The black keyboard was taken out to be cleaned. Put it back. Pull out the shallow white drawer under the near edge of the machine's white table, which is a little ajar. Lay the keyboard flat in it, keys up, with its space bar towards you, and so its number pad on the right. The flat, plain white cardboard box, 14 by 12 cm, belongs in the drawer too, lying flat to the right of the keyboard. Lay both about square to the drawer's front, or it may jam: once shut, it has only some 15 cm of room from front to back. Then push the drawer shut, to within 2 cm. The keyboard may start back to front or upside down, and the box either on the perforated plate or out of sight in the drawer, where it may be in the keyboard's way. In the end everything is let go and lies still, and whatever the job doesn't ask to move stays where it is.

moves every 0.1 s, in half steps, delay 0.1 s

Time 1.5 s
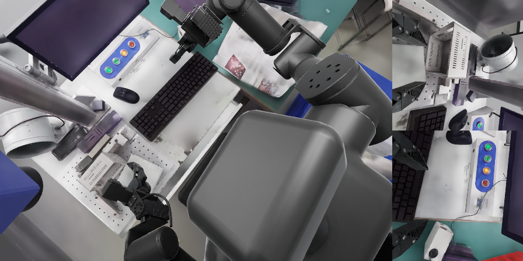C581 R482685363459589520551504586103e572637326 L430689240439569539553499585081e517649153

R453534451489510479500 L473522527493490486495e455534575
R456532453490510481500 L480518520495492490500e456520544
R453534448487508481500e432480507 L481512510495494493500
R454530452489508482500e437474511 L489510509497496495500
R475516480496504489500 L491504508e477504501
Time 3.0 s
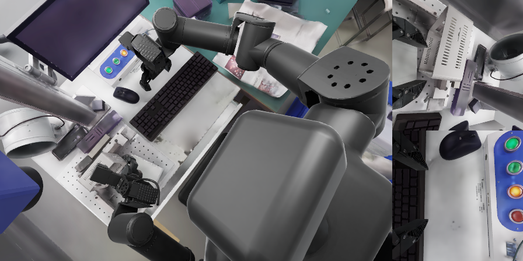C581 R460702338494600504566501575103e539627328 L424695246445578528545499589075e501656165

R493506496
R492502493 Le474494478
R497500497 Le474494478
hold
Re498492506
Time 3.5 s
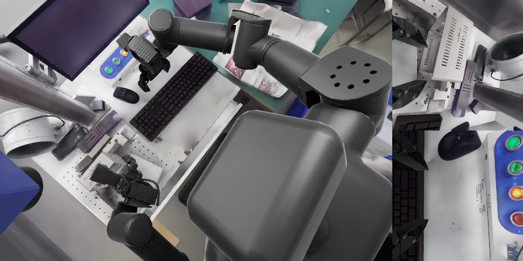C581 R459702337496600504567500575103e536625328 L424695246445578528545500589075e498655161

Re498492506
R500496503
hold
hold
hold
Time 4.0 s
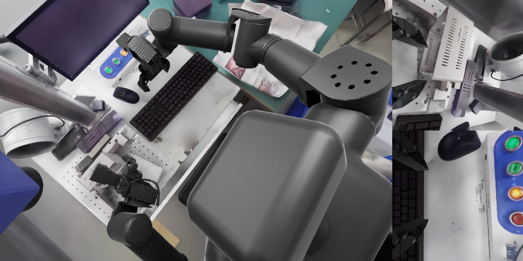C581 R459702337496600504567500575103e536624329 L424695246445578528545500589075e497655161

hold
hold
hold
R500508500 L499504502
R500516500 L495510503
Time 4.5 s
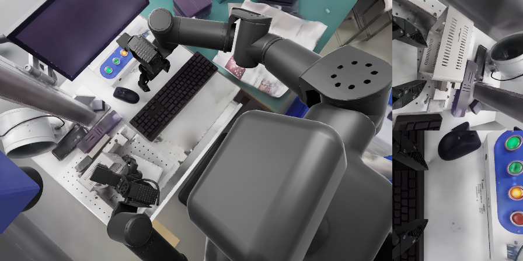C581 R459702337496600504567500575103e536624329 L424696246445579528545500589075e496655160

R503534500 L491522508
R503548497 L488530511e472496489
R507550492 L488534511e468494488
R511548491 L488536511
R513534488 L496528507
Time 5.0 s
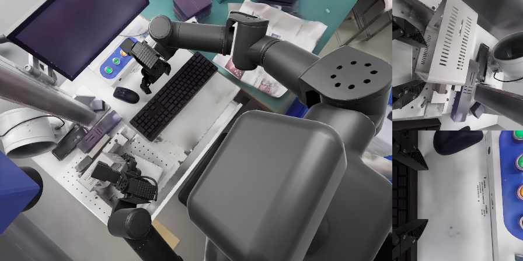C581 R459711337495600504567500575103e536626327 L421702248445578528545500589075e493654159

R519520485e513506503 L502520504
R520508483 L513510498500502500500
R525504484 L521504492498504499500e497490476
R528502480498496499500 L529502491498510499500e495486469
R532504475498492499500 L531500492500512500500
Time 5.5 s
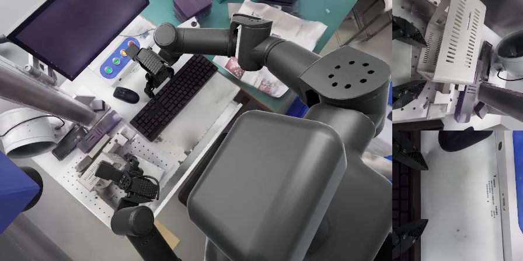C581 R463713334495600504567500575103e540628328 L423705248445578529547500588075e492653156

R537504474500492497500 L535500494498512499500
R542506470498492496500 L536502492498514499500
R543508469 L538502493498516499500
R541506472 L536502492498514499500
R541506469e540500512 L535502491498512499500
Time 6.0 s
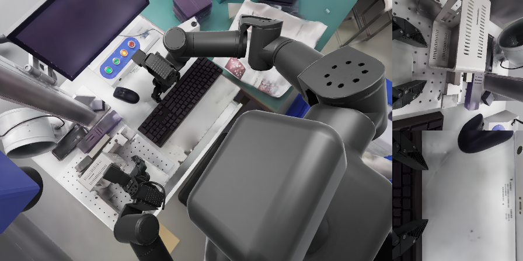C581 R470712329495600504563500578103e548630330 L430704247449578535556500583075e492650149

R541506469e541496514 L533502489498512499500
R542504470 L531502490500508500500
R542504470 L525504490500506500500
R542506468 L519502493
R542506468 L511498494
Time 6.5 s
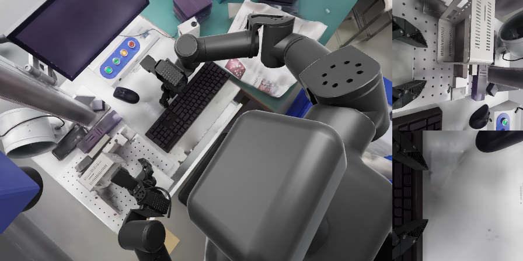C581 R478712323495600504563500578103e557630332 L436703245451578539562500578075e492647144

R542506468e536492510 L508484494
R542504468e533486513 L507472492
R543504469 L508460485497504500500
R541502469 L511454478495508503500
R543504469 L511462467491516508495
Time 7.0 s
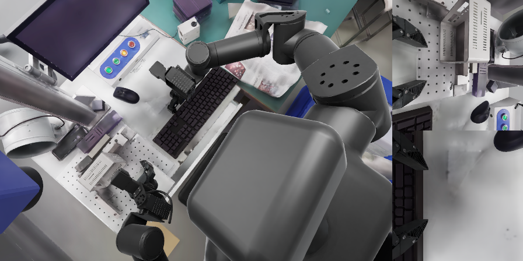C581 R486711317495600504563500578103e565628334 L439698242453579539564501577075e492645141

R543504469 L513474461486524509495
R543504469e527488508 L513482455482528511495
R542504468e526484510 L513484458481530513500
R541504469 L514486457479532511500
R539504471 L513486455481532510500
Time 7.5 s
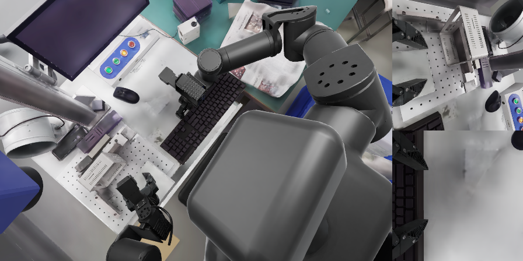C581 R494711311495600504563500577103e572626335 L442692232454581538579517559069e484635132

R530502478 L511484457482530511500
R522502484 L513486455481530513500
R509490492 L517488456479532511494e440420471
R501480498e495478514 L516488455479532511494e435412474
R499458502e496468520 L514488457479532511493
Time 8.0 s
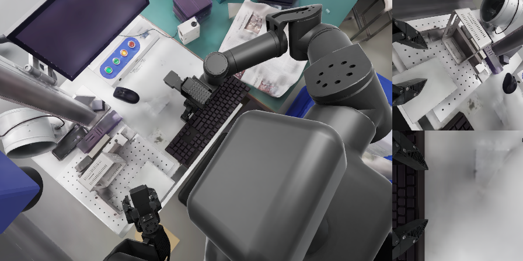C581 R499709307496600503563500578103e575625335 L445688221456582536589533531066e471618124

R500442503 L519490458479532511500
R500448503 L521502458481532510500
R500460500 L524514457481532510500e453426502
R500478500 L533532457481532507500e448438513
R499492502e495478512 L534542458481534507500
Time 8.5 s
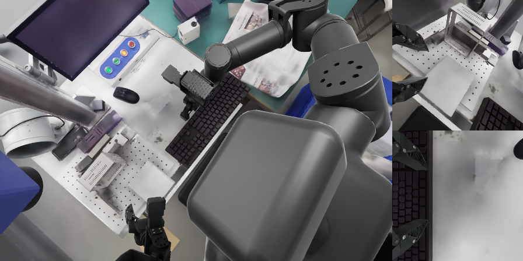C581 R499699307497600503563500578103e575620338 L448688212457583534589545503061e460601121

Re492476515 L537550455479534506494
R499498504 L537550455481532507494
L533548460482530508493
L530542463482528505500e416498583
Re495484509 L524532476486522504500
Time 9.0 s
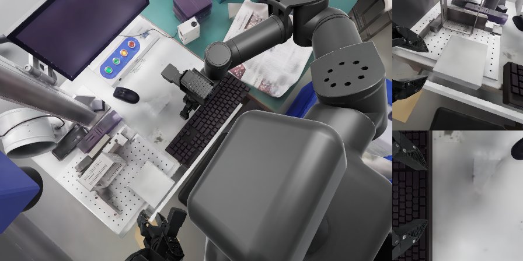C581 R499698307496600503563500578103e574617340 L455699202459585533580551468054e443593133

Re494480510 L517526480489516504500
R499498504 L516522482492514503500
L512518484493512502500
L509514487495510503500
L508512488495510503500
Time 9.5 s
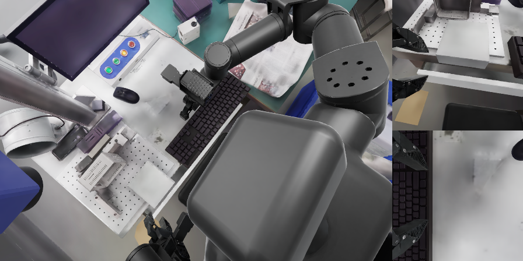C581 R499698307496600503562500578103e573615341 L458705197461586532573550454053e435596144

Re495480509 L508510491497506500500
Re494478510 L505508494497506500500
R500498503 L506510490496508502500e489510522
L506512490495508503500
L507508492
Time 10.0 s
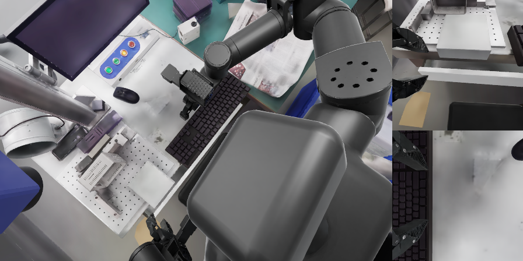C581 R499698307496600503563500578103e572613342 L459707195461586532568550447053e433598147

L504502498
hold
hold
hold
hold
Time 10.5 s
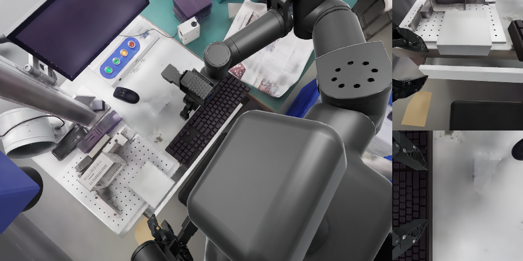C581 R499698307496600503563500578103e572612342 L460708194461587531568550446053e432600149

hold
L497510503
L496520505
L493538505
L493552505
R504498498499504504500 L492560506
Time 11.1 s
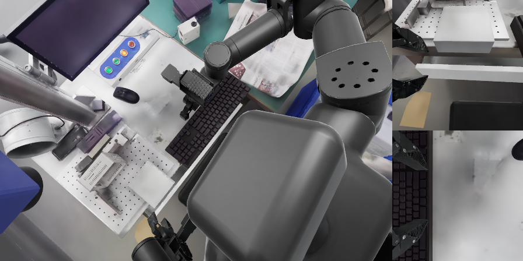C581 R499698307496600503563500578103e573612343 L459713195461587531568550446053e432603152

R507498495499508507500e519482506 L492562506
R515496489498516514495e540480503 L495554503
R520492486498520520495 L497546500
R530494481497524521494 L508532494
R534496474494526522500 L516522488
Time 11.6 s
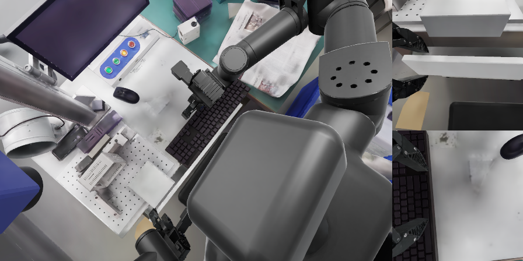C581 R500696306483598504572510569099e581608342 L457726196461587531568550446053e431610158

R535496472494528522500 L530512478
R535496472494528522500 L542506468
R536496471493528523500 L558506452
R539498471493528523500 L565506448497500495500
R541500469493526520495 L567506445497500495500
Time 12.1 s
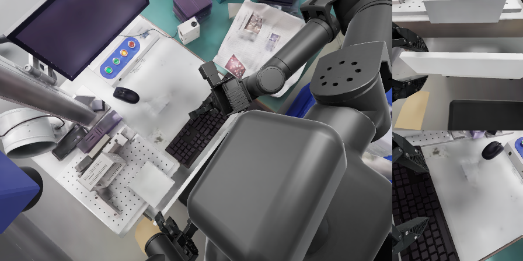C581 R504693302463593507581529550097e596606339 L462727193459585533566552447053e434615157

R539500468493526520495 L567506445497500495500
R538500469493528520495 L567504445497500495500e533524465
R540502466491528519500 L567504445495500496500e539524459
R537502464491526522500 L563504446495498496500
R538504466493526520500 L559504451
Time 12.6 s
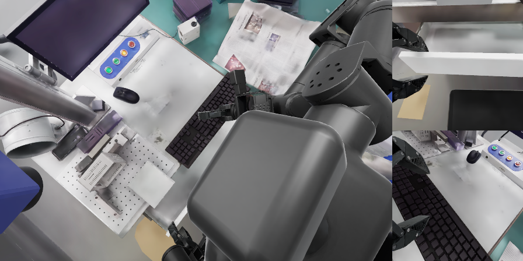C581 R511690297443580517581552526092e604610332 L478727181460585533567552447054e441621151

R539504468493528520500 L546504460
R536502468491528522500 L538504466e528508468
R536504465491526522495 L525498477e525498466
R533502468493526520495 L519492479
R532504470494528522495e532548424 L511476491
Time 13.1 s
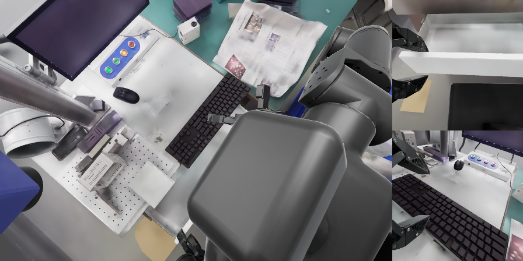C581 R518687292432567529571571503089e608623321 L486727174460586532567551447054e447623145

R529506473493528523500e536542417 L505460497500500500500
R528524480494528522500 L498446511505500507504e515476462
R519538485494528522500 L494440524511500512500e523482459
R509552487496528523500 L491448537514498515510
R507558492493528523500 L486460549515500516508
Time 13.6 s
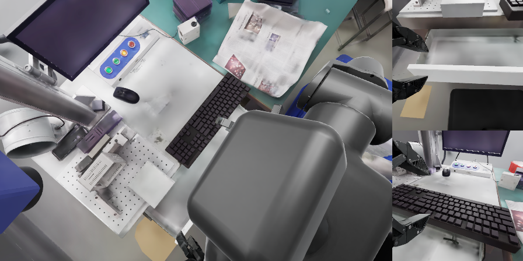C581 R522692288427552545551584485086e613634304 L485715177455582536564558449057e449620139

R505556497494528522500 L477472562515502516509
R503550497496526523500e541498408 L476480564517502515506
R506532500497518513500e539490422 L483488544511500509500
R517522507499512502500 L483488541509500508506
R507512504500506503500 L475484555512502513505e515514498
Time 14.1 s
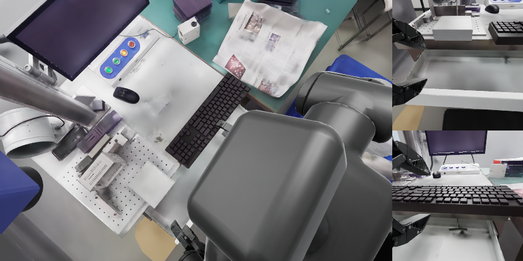C581 R523702287429543555534590474086e619636288 L480709190446571546555571455068e453623138

R504508498 L481488542511502509500
R503504500 L484490539509500508505
Re514490478 L475486553512502513500
Re517488475 L481490542511502509500
R508506497 L483490538511500509506
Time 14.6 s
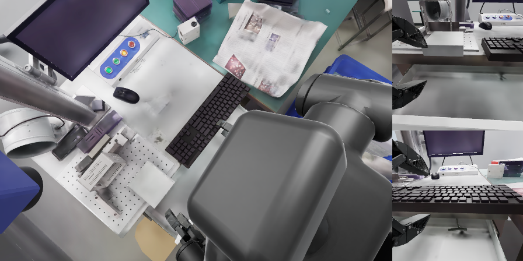C581 R522703288429541557532591474086e620635284 L474706203440559554546580462075e455626139

R504504498 L479488545511502512505e516514500
L479488542509502511500e515512498
L485494529508500507505
Re513490479 L488494529508500507500
Re513490479 L489494525506500505500
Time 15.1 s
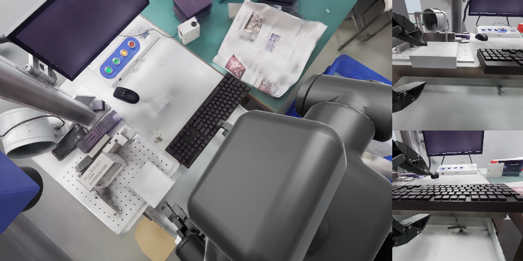C581 R523703288429542557533591474086e621634283 L470703211437550559539586468080e457629139

R506504500 L489492522506500505500
L488494519503500505500
L492496515e511504494
L494498513503500503500e511502491
Re509492484 L498498509503500503500
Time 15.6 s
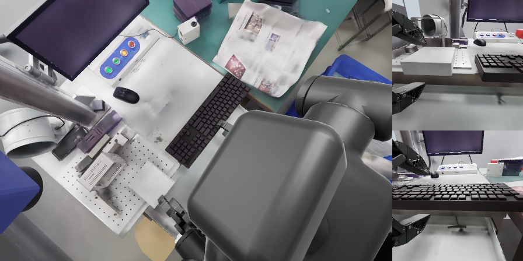C581 R523703287429542557533591474086e622633281 L467702217434545561535589472083e458631141

Re509492484 L494498510
R506502500 L495498512503502503500
L496498507
hold
hold
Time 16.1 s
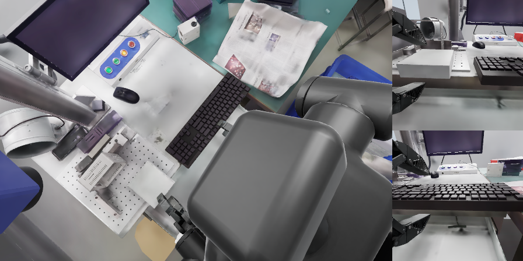C581 R523703287429542557533591474086e623633279 L466701219434542562533591473083e459632141

hold
hold
hold
hold
R495502503 L496504505
R492504506 L491506508
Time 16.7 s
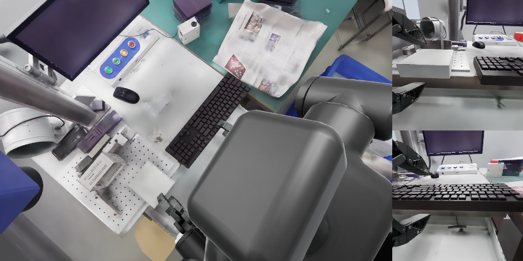C581 R523703287429542557533591474086e623633279 L466701219434542562533591473083e458632141

R481508515 L482510514
R473512522 L477512520
R468514528 L472512523
R468516528 L472510523
R470508525500500500494 L480498517500500500492
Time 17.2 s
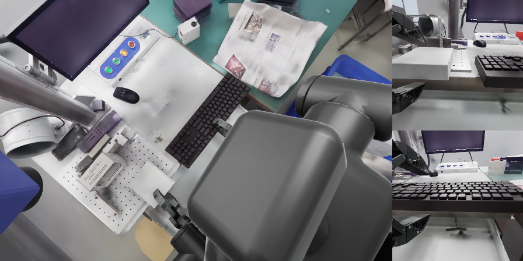C581 R519707291429543557533590473086e621635280 L461704223434543562533590473083e456632143

R474502520500500500494 L488486511500500500492
R484484512502500501481e500500497 L496472502500500500479e503492487
R493472508502500501484e508492494 L500462497500498500483e505488483
R503466500499502502470 L504460495500498500471
R501458498500500503477 L501460498500500500479
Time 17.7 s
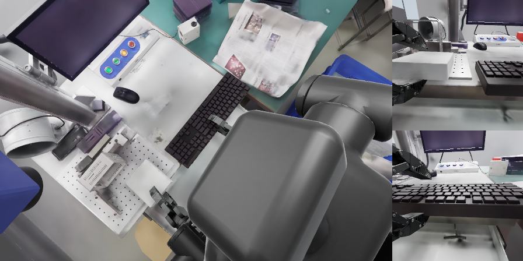C581 R515706294430544556534590473070e620636280 L459700224434543562533590473065e455630143

R500462500502500501468 L499468502500500500474
R499470502502500501478 L499476502503500500483
R499480502502500501476 L499484502502500501481
R499488502502500501485 L499490502500502500488
R499484502500500500484 L502480504500506500485
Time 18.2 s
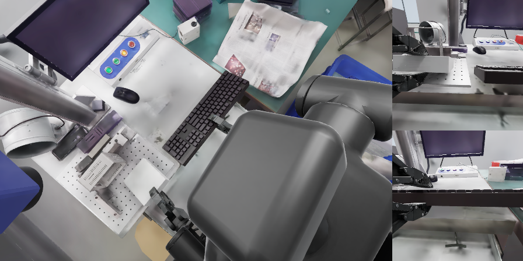C581 R515699294430543557533590474034e621634281 L459693224434543562533590473036e455629141

R499478502500500500484e509490492 L503468505502512501485
R496464502499500502484e514486491 L503462508502514501485
R495448506 L502464507502512501490
R492452509 L500476506502506501490
R495468506 L499490502
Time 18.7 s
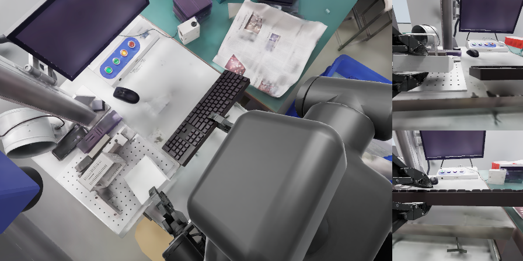C581 R515693294430544556535590472032e623632280 L460687226440543568531590470035e450623141

R495478503 L499494502
R495480506 L499496502
R496486505e505494491 Le504494490
R496488505e506494490 Le504494490
R498488506
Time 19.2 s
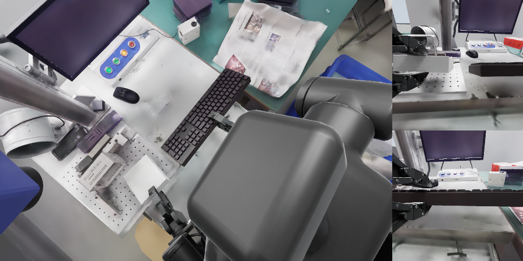C581 R515690294430544556535590472032e624631280 L460686226440543568530590470035e449623141

R496488507
R495488506 L497496503
R496490505
R496494505
R497496503
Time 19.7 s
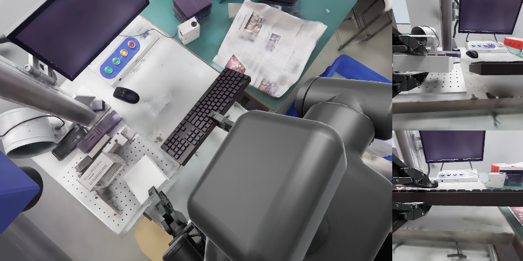C581 R515689294430543556534590473032e625631279 L460686226440542568530591470035e450623141

hold
hold
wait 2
R494494510505498497490
R489488522508496494490
R480476541515492489490
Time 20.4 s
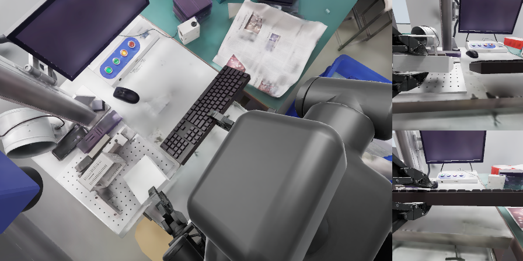C581 R514687296430543557535590475032e624631280 L460686226440542568530591470035e450623141

R473466551520488486490
R474468544516492490490
R477468538516492490490
R473458540519490487490 L501500498500502500490
R474454544519490490490
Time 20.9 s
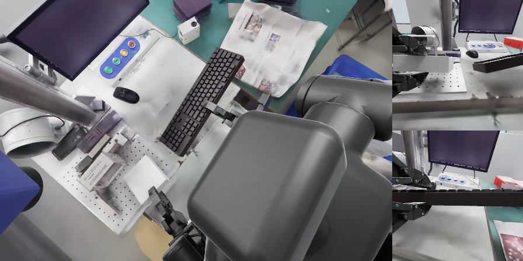C581 R509681304429543556546588490032e623632286 L460686226440542568530591470035e450623141

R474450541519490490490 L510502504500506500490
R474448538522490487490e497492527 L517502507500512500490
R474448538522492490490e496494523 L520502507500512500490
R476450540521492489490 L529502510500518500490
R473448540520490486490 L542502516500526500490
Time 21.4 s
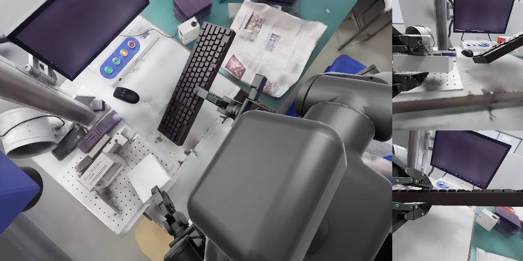C581 R501668315428540557556582513032e621630296 L463686227446542572528591468035e447622143

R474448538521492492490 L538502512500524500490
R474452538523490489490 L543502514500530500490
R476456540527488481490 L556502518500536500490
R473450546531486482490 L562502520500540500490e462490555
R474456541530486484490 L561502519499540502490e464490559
